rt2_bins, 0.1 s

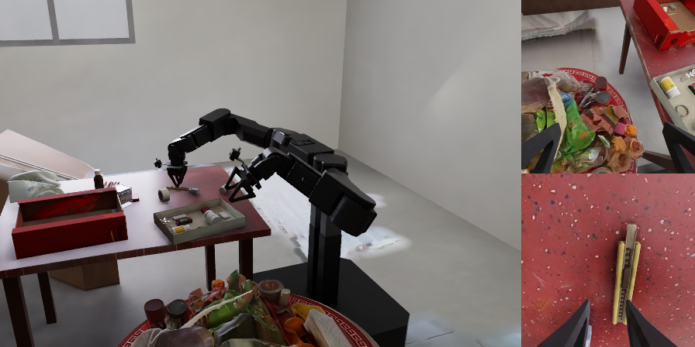R 550 -383 49, 1 0 -100, -50 -86 0, 35. L 511 291 256, 78 -14 -61, -17 -98 0, 99. Base. Camera 901 1557 803, -34 -88 -34, -93 36 0

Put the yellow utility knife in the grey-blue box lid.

0 128 127 128 128 128 128 162 128 128 128 128 128 128 2 128 128 128
